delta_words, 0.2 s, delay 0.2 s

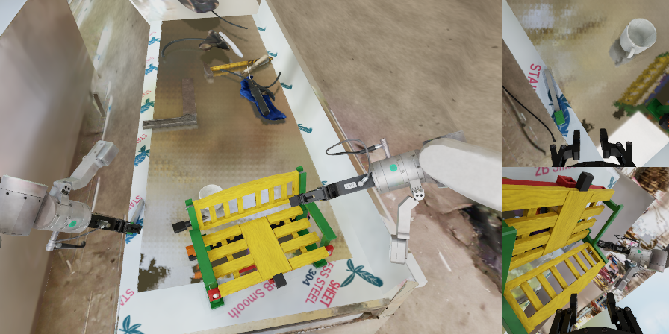R 95 480 365, -89 46 2, -36 -67 -64, 37. L -275 609 389, 31 85 41, 92 -16 -36, 26. Camera 694, 0 73 68, 100 0 0

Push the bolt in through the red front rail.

R right 25 up 25 near 13 tipaway 23 ccw 15 tipright 13 open 1 L left 24 down 22 away 11 tipnear 8 ccw 11 tipleft 10 open 1
